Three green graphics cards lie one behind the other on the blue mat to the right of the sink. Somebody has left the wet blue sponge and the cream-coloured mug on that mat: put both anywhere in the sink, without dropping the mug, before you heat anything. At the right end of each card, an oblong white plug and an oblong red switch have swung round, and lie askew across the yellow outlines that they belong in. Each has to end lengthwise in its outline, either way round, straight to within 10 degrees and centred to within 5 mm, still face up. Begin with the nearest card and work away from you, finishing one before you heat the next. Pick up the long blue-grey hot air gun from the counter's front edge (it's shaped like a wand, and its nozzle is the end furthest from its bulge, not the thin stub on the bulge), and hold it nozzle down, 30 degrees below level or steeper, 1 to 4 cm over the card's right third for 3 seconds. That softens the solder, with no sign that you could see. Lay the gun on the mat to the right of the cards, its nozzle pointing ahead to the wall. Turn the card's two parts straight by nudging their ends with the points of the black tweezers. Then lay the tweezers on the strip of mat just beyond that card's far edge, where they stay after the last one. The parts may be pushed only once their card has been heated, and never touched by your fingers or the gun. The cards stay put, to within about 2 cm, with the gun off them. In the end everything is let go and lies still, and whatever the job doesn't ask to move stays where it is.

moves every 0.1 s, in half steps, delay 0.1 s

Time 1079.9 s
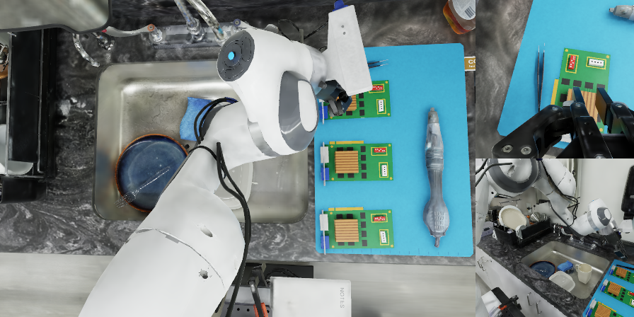C581 R533690302556582510517500402020e459586196

R504502508
R504502508
R504502508
R504502508
R504502508
R504502508
R505502507
R503502505
R503502503
hold
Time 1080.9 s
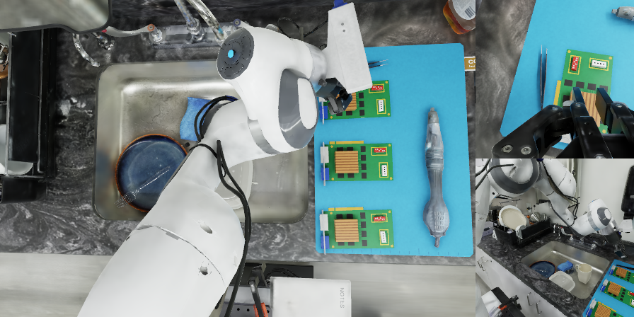C581 R534690303557582510518500402020e459587197

hold
R503498497
R501498496
hold
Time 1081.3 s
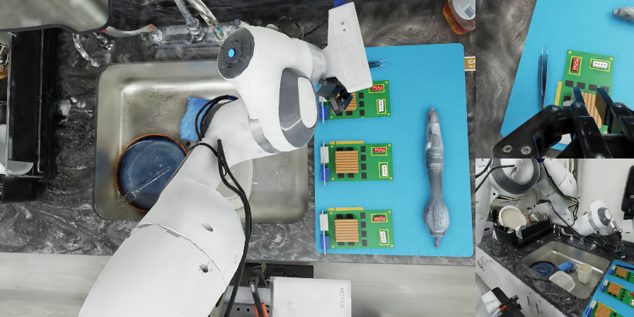C581 R534690304557582510518500402020e459587197

hold
hold
hold
hold
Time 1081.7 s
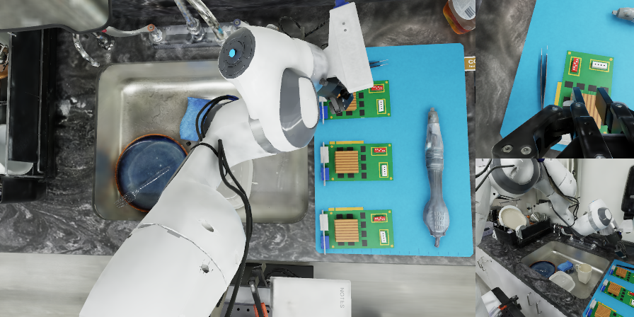C581 R534690304557582510517500402020e459587197

hold
hold
hold
hold
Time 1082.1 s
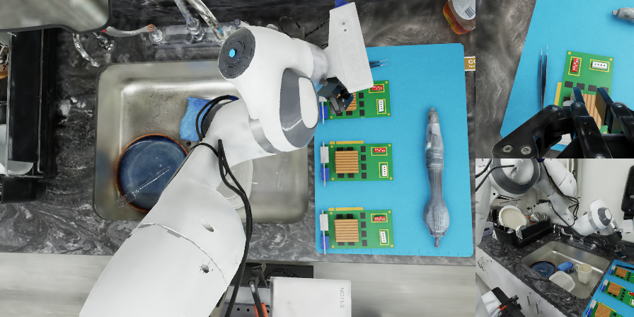C581 R534690304557582510517500402020e459587197

hold
hold
hold
hold
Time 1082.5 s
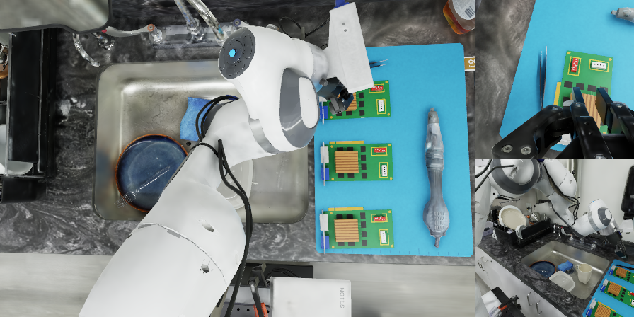C581 R534690303557582510517500402020e459587197

done
